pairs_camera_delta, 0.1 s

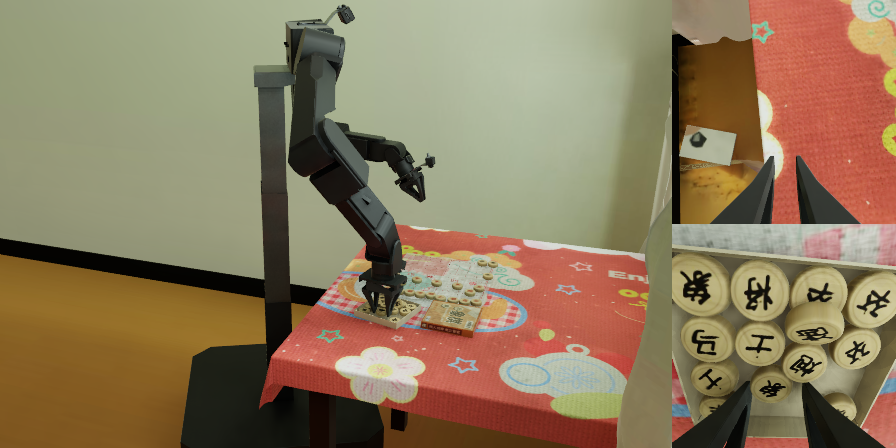R 113 211 1695, -1 94 34, 86 18 -48, 36. L 275 -85 2231, 51 86 5, -44 30 -85, 16. Base. Camera 797, 0 -94 -34

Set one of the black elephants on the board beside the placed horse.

R: rotation rx=-0.1 ry=+0.0 rz=+0.0 grip=-13 | L: rotation rx=-0.1 ry=+0.0 rz=+0.1 grip=-1 | base forward=+0 left=+0 turn_left=+0.0
